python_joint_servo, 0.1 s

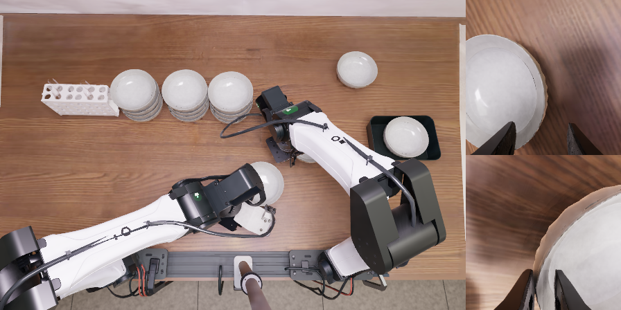R joints 24 101 62 -51 17 1, 292 -166 53, 12 -27 -96, 39 -87 29, 15. L joints -60 83 47 -29 5 55, 143 -39 86, 12 -42 -90, -88 38 -29, 37. Camera 59 -4 785, 28 -1 -96, 1 -100 1
right.servo_j([0.426, 1.761, 1.085, -0.898, 0.297, 0.021])
right.gripper.move(0.015)
left.servo_j([-1.051, 1.441, 0.819, -0.511, 0.096, 0.963])
left.gripper.move(0.037)

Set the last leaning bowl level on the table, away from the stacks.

right.servo_j([0.426, 1.756, 1.089, -0.907, 0.297, 0.021])
right.gripper.move(0.038)
left.gripper.move(0.038)
